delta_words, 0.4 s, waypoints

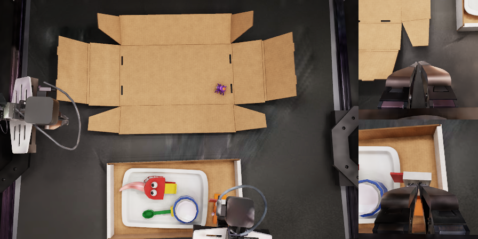R 104 650 -126, 3 88 48, 100 -1 -5, 0. L -265 632 74, 43 90 1, 1 0 -100, 0. Camera 717, 0 99 12, 100 0 0

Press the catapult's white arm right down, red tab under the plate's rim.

R right 9 down 13 away 28 tipnear 8 cw 1 tipleft 1 L up 1 tipaway 0
